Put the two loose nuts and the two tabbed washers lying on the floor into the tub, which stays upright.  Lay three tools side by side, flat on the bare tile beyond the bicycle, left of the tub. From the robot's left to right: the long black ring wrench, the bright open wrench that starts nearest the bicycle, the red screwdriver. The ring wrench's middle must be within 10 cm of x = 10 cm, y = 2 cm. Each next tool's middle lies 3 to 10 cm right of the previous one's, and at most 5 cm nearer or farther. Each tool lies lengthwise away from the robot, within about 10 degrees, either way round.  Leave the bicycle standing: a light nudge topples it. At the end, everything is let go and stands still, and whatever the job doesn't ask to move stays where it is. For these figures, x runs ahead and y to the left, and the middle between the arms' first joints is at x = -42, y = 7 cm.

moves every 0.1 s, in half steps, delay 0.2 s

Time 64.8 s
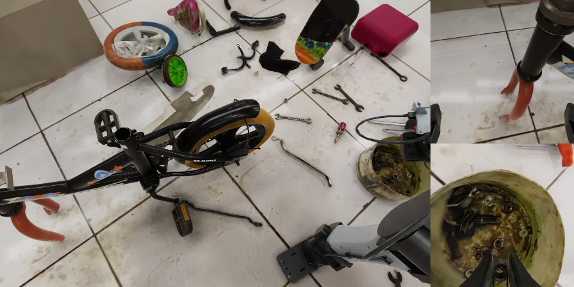C565 R630650308528594520596474487013 L397602248463554575590500544098

R513582506508486511490
R507560513509488504490
R502548510508490502504
R500530509506492501500
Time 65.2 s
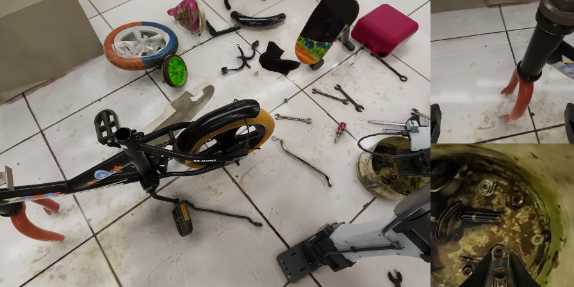C565 R633666304519596519598482491013 L397602248463554575590500544098

R498520508506494501500
R499516506505496503490
R496516503503496504490
R493516501502496505504
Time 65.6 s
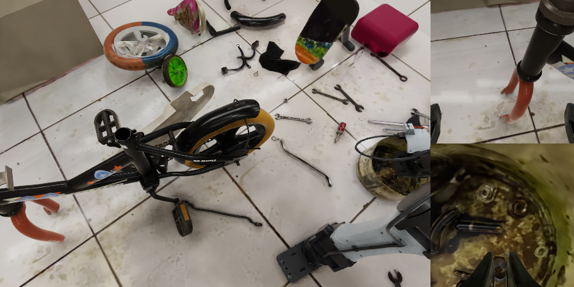C565 R634668306520595522598481492013 L397602248463554575590500544098

R492516498502496505500
R492514498
R494510499501498503490
R499504502
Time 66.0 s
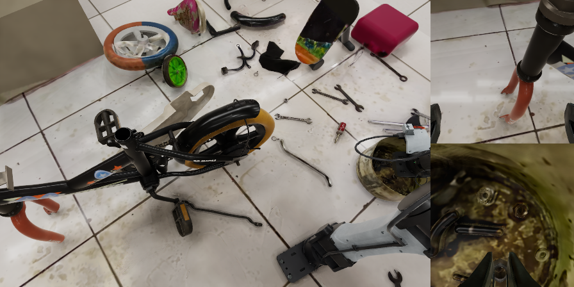C565 R634669306519596522598482493013 L397602248463554575590500544098

R499500502500500500504
hold
hold
R500498500500500500516
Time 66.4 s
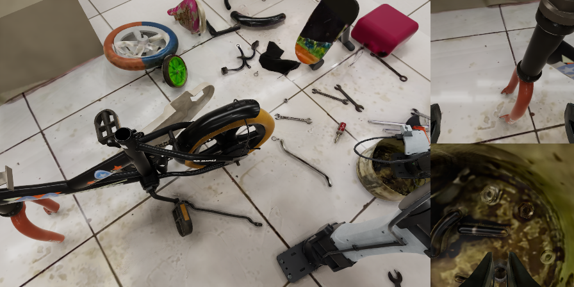C565 R633670306518596523598483494013 L397602248463554575590500544098

R500496500500500500516
R500496500500500500510
hold
R500486500
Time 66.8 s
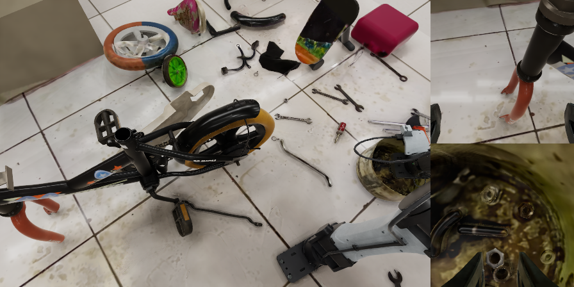C565 R633670306518596523598483494028 L397602248463554575590500544098

R500474500
R499450502500500500509
R502426505500502496509
R494398513502504492505
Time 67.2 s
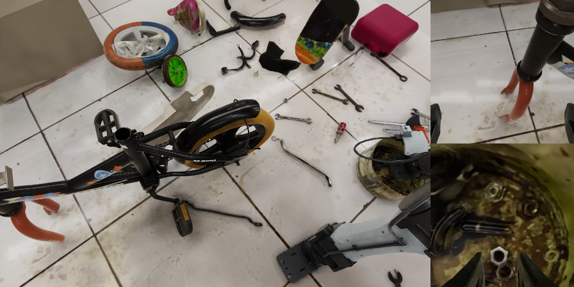C565 R633670305516596522599484494030 L397602248463554575590500544098

R481380515501508489500
R456372534503512490500
R439374550504514493500
R412408568504514500500
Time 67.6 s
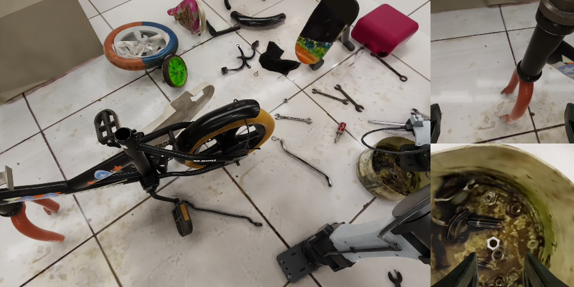C565 R632657308519595523598482493036 L397602248463554575590500544098

R399440577504514506500
R389480583500514513500
R389500588497516514500
R395520593497518514500
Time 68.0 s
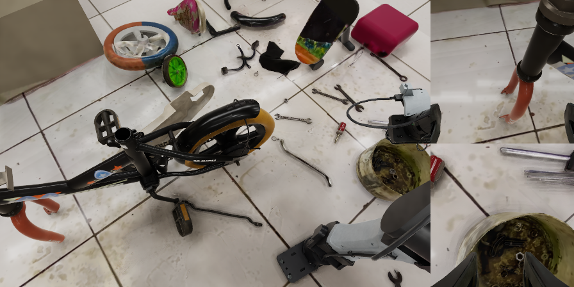C565 R614643324518595526598483494036 L397602248463554575590500544098

R397534594496518513500
R401534596496518512500
R402530603500518509500
R403530606504518506500
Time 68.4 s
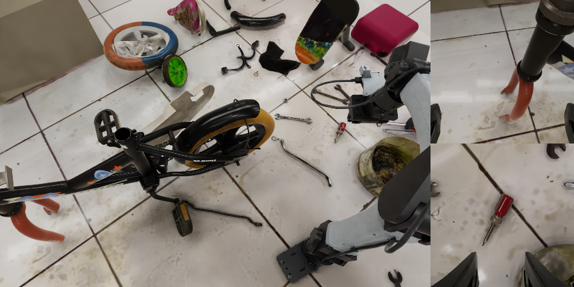C565 R595650339509597522600492494036 L397602248463554575590500544098

R401532605506520505500
R410534600507520504500
R418534598509520504500
R431532589508520502500
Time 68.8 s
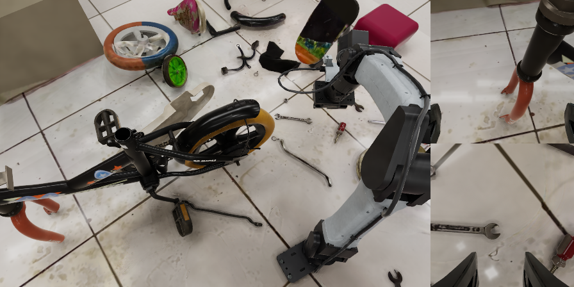C565 R576657354504598520600497491036 L397602248463554575590500544098

R440532580508520502500
R458532562507518499500
R470534547507514499500
R486530533506512496500
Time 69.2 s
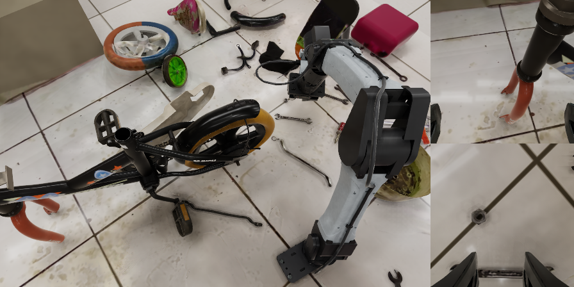C565 R565664365503598520599500486036 L397602248463554575590500544098

R497524528507510495500
R502510523507508495500
R504502520507504495500
R504500515505504494500
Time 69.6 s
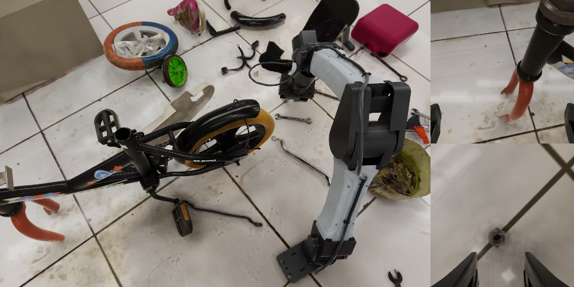C565 R562670368503598520598501482036 L397602248463554575590500544098

R503500513504502496500
R504500511503502495500
R502500510503502495500
R503500508503502495500
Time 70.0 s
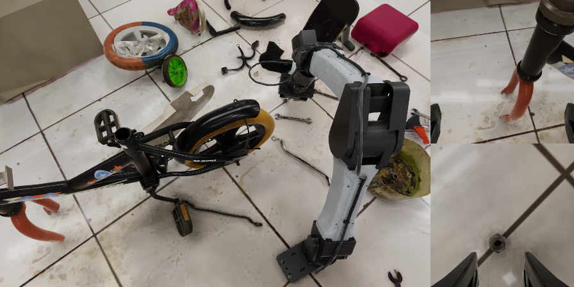C565 R562670369503598521598501481036 L397602248463554575590500544098

R501498507
R501494507
R502496505
R501496503
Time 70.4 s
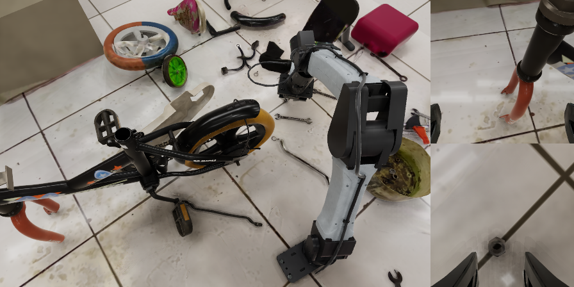C565 R562670369505597522598499481036 L397602248463554575590500544098

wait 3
R497510501500492500500
R494518504500484500500
R492526503499484502500
R492534498497486501500
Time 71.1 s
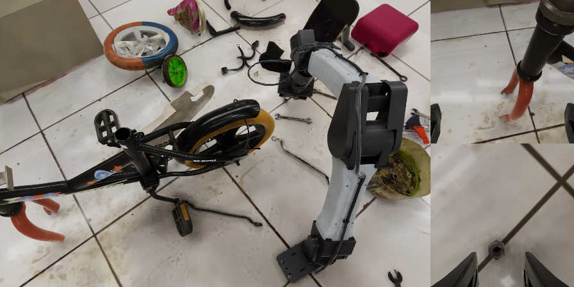C565 R562670370506597523598499481036 L397602248463554575590500544098

R492536494496490503500
R495538488495492502500
R494536486495494502500
R495532484492494503500
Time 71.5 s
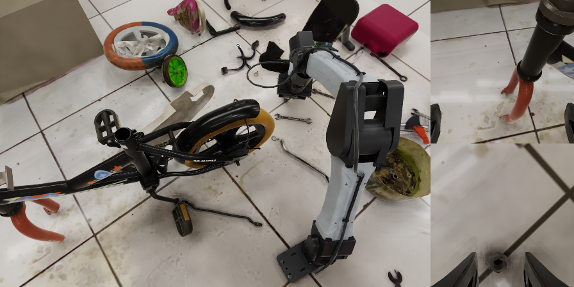C565 R562672372506597525599498485036 L397602248463554575590500544098

R495526484494494504500
R496520487495494502500
R496518487495496502500
R496516487495496502500
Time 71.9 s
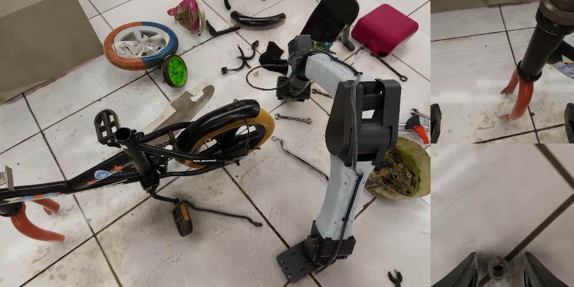C565 R562675371505597524599498486036 L397602248463554575590500544098

R496516487495496502500
R496516487495496502500
R496514487495496502500
R496514487495498502500
R497514487495498502471
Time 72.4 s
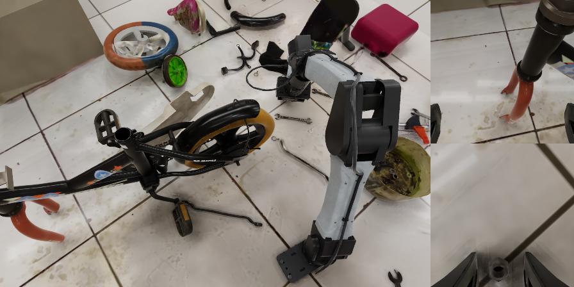C565 R562675371505597524599498487036 L397602248463554575590500544098

R496514487495498502471
R503514486494500499486
R505514485494500499500
R504514484494500499500
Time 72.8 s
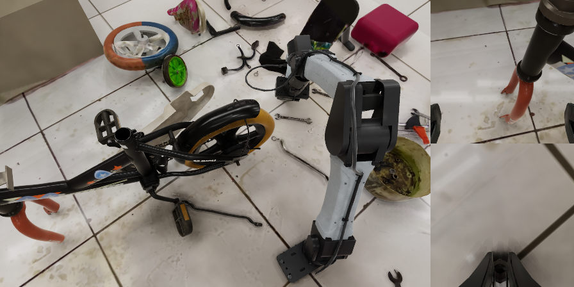C565 R561675372503597525599500488013 L397602248463554575590500544098

R504514484494500499500
R505514485494500499504
R505514485494500499500
R507484490494500499490
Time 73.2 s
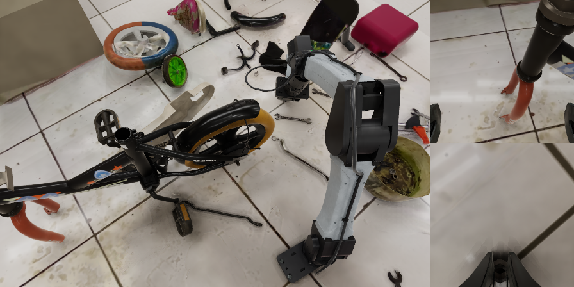C565 R561675372503597525599500488013 L397602248463554575590500544098

R509454496496502500490
R508456497496502500504
R507458504
R506470505
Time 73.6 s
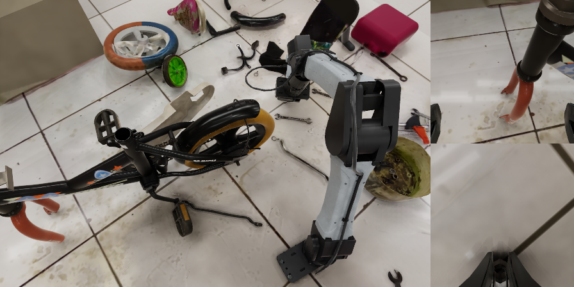C565 R561673370504598522599499489013 L397602248463554575590500544098

R504476504503500499490
R510464503
R519452498505500498504
R540434478504498497500
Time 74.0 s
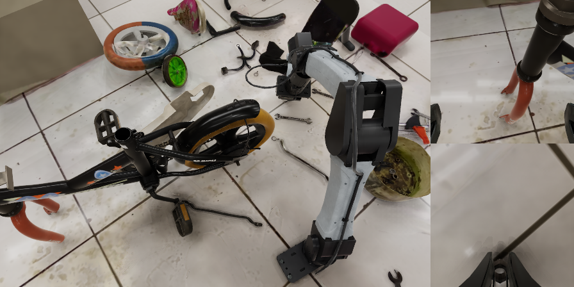C565 R561673370504598520599499489013 L397602248463554575590500544098

R563416460506498496500
R591400434505498494500
R605396414504498491490
R611402403502496487490
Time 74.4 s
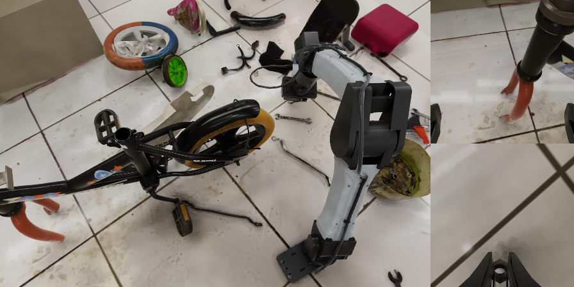C565 R566669366504598519599497490013 L397602248463554575590500544098

R613414395498494486504
R615422390496494485500
R617426386496494485500
R618428384497496483500
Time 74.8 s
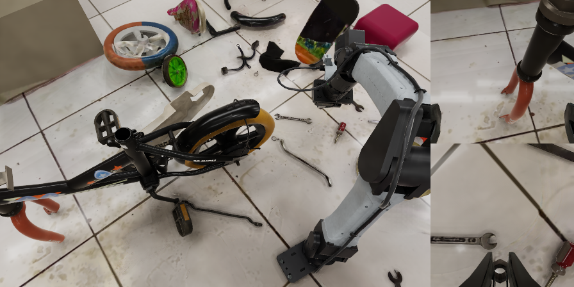C565 R584656351508598519599494489013 L397602248463554575590500544098

R615430385498496481500
R612438384498494481500
R611446381495494482490
R607478379493494487490
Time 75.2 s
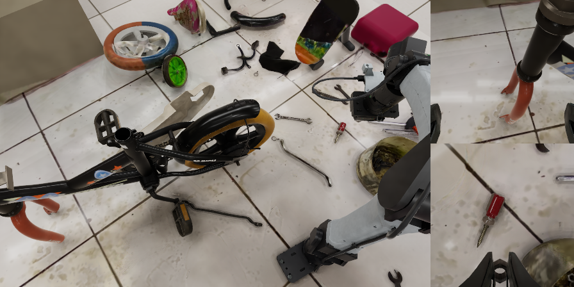C565 R604647334515597517598487487013 L397602248463554575590500544098

R604504380492494494504
R579546399493490505500
R561570423500486513500
R529584459505482521490
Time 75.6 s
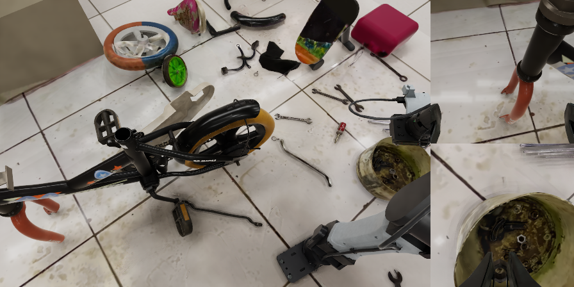C565 R623646314519597512597483485013 L397602248463554575590500544098

R511594483510482525490
R500582500512484521504
R496568507513488515500
R499544511512490508500
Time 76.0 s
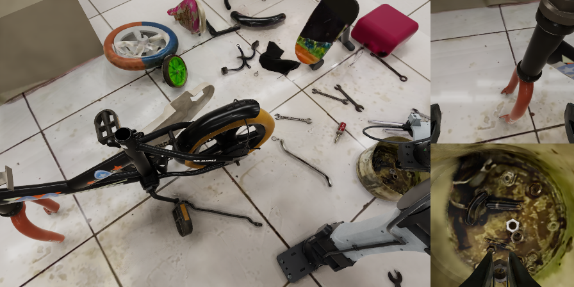C565 R628661304507599510599494489013 L397602248463554575590500544098

R501532512512494504490
R503516508508498502490
R502506505506500501504
hold
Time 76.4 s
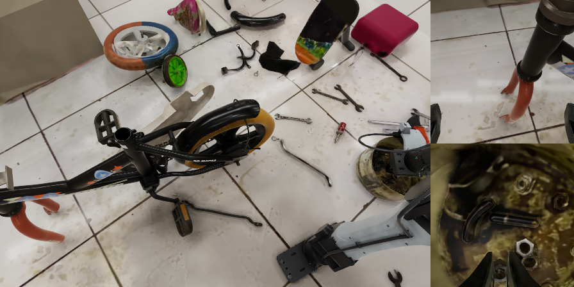C565 R628670305501599513600499494013 L397602248463554575590500544098

hold
R497498501504500502490
hold
R496498498504500502504
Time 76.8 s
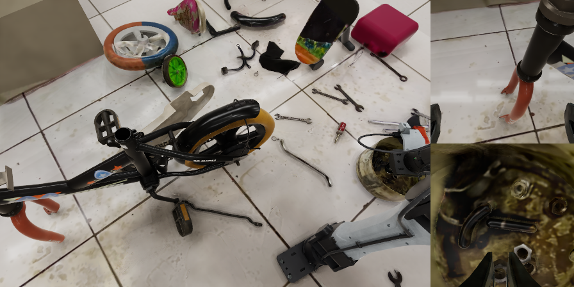C565 R628670305502599514600499494013 L397602248463554575590500544098

hold
hold
R502496501503500499490
R501494503
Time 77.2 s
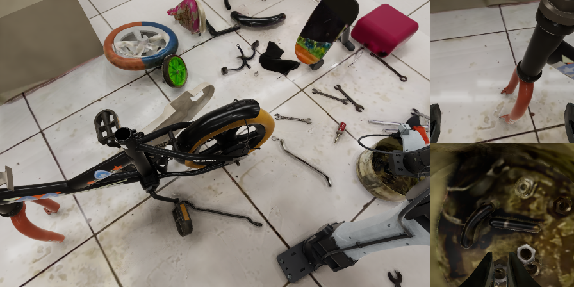C565 R628670305501599515600500494013 L397602248463554575590500544098

R502496501501500498504
R502496501
R502496501
R500496500500500500490
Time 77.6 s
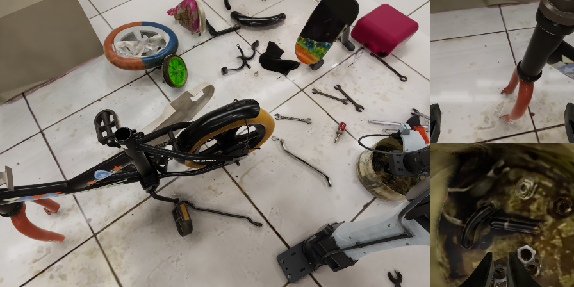C565 R628670305500599516600500494013 L397602248463554575590500544098

R500496500
R500496500500500500504
R500496500
hold
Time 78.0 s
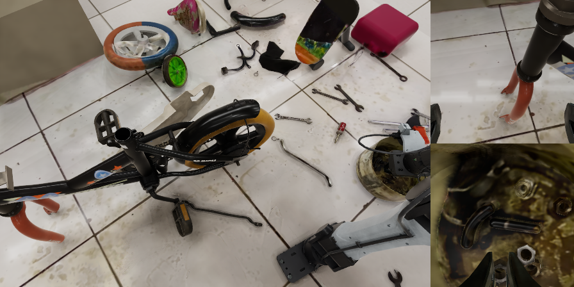C565 R628670305500599516600500494013 L397602248463554575590500544098

R500496500500500500490
hold
R502496501500500500504
hold
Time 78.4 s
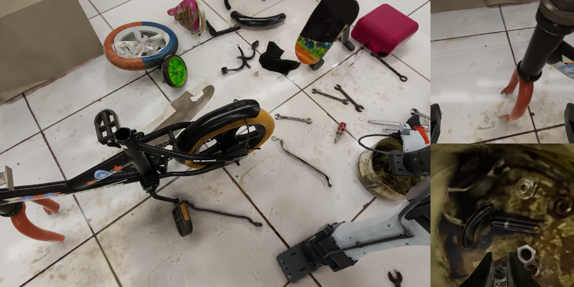C565 R628670305500599516600501494013 L397602248463554575590500544098

hold
R504498502501500498490
R504498502
R504498502501500498504
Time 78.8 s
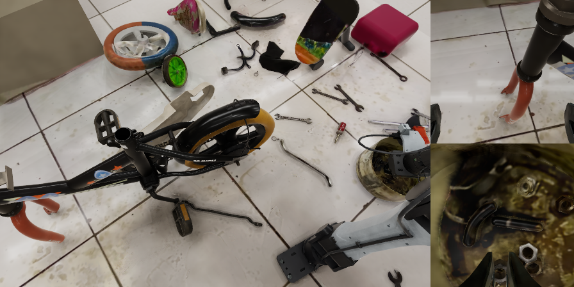C565 R627670305500599515600501494013 L397602248463554575590500544098

R504498502501500498516
R504498502501500498516
R504498502501500498511
R504498502
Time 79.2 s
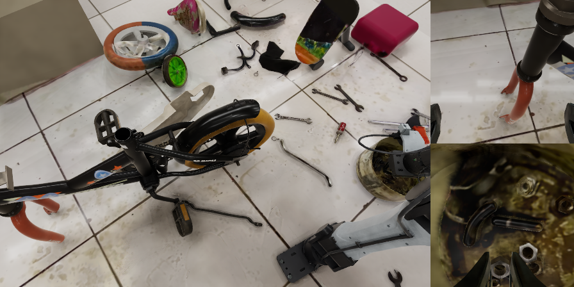C565 R627670305500599515600501494027 L397602248463554575590500544098

R504498502
hold
hold
hold
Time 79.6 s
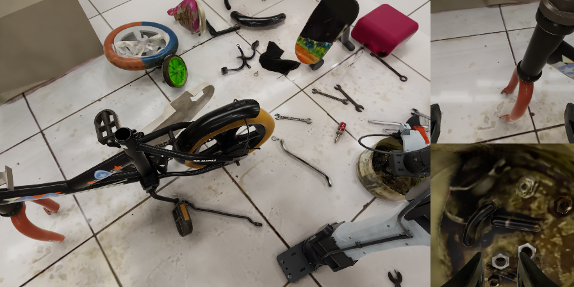C565 R628669305501599516600500494028 L397602248463554575590500544098

R500488500
R500476500
R502452501497500496511
R503436499496500494511
R499414506491500487506
R495402511487500480500
R463404538488498483500
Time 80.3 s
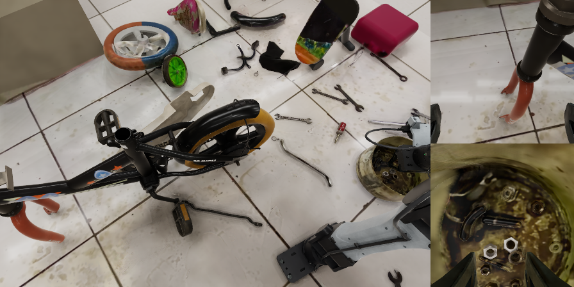C565 R631659307507598518600494494038 L397602248463554575590500544098

R436412557492498489500
R406446576493498501500
R390474586496500509500
R382506593496502512500
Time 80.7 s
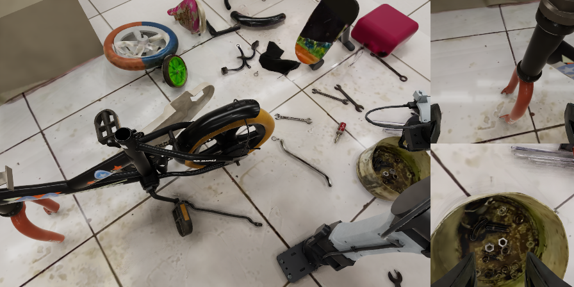C565 R626644316516597519599484500039 L397602248463554575590500544098

R381528599496502513500
R386546604496504513500
R390552608496506513500
R390552613499506511500
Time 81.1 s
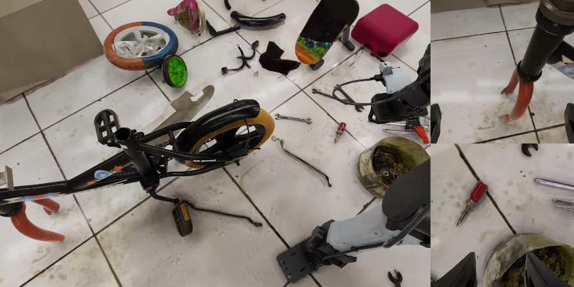C565 R603641335510597522599488508039 L397602248463554575590500544098

R392550618504506509500
R390550622507506508500
R390552622510508507500
R388552625513508506500
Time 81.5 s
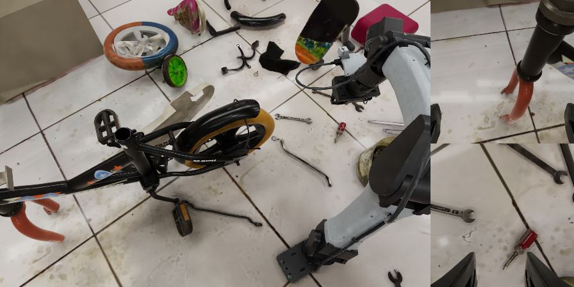C565 R587645351505597523599493510039 L397602248463554575590500544098

R388554625514508507500
R388556625517508506500
R388558625517510506500
R395562617517510506500
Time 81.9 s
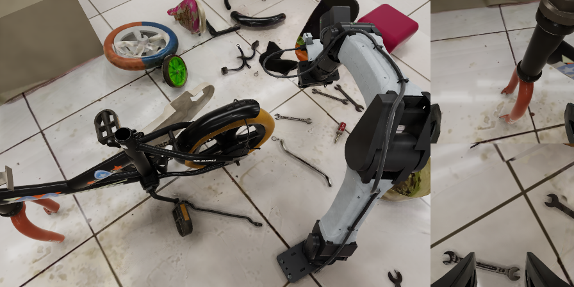C565 R568650370500595530599496512039 L397602248463554575590500544098

R399562613518510504500
R413564598516510504500
R425564588516512504500
R443568570513512502500
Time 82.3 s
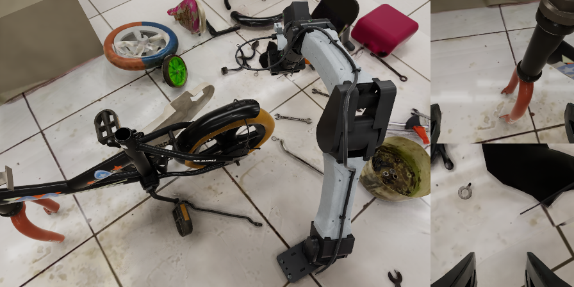C565 R550656388497592540599499512039 L397602248463554575590500544098

R456570556511512501500
R472570538507510499500
R485566526504508500500
R491554518503506499500
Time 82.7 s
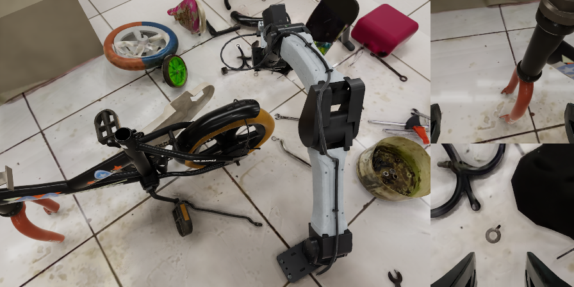C565 R540662397496589546600500509039 L397602248463554575590500544098

R495548511
R496552504497504496500
R497554501495504497500
R498556499493504496500
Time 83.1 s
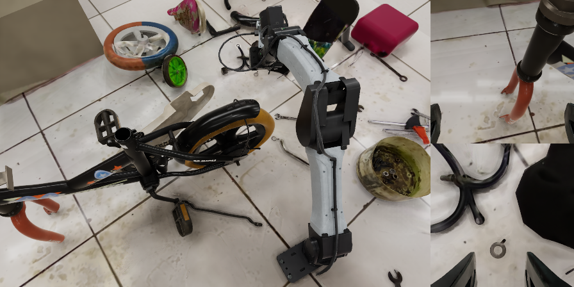C565 R539663400495587550600501508039 L397602248463554575590500544098

R496556498493504496500
R497550496493504496500
R496530498
R498508499
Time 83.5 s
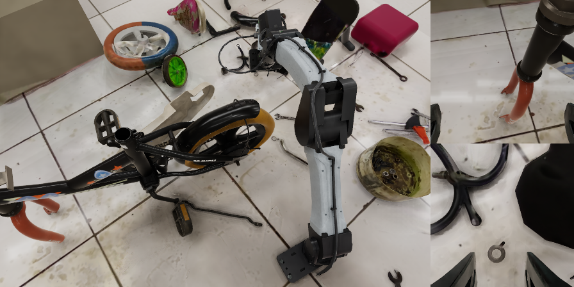C565 R539668400497588548600500507039 L397602248463554575590500544098

R499496502
R502494501
R502496501
hold
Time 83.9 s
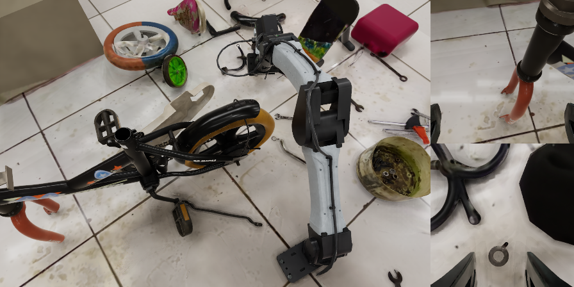C565 R539670400498588547600499506039 L397602248463554575590500544098

R501496498
R501496498
hold
R501496498
R501496498
R501496498
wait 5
R500496500
R497504501
R495512502
R494520504
R495524506
R494526508
R495530506
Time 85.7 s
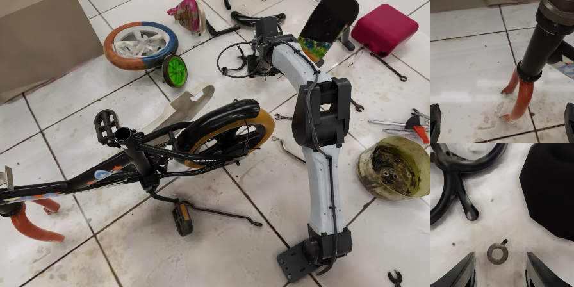C565 R539672399498589546600499506039 L397602248463554575590500544098

R494532504
R494528504500500500500
R494518508
R495518506
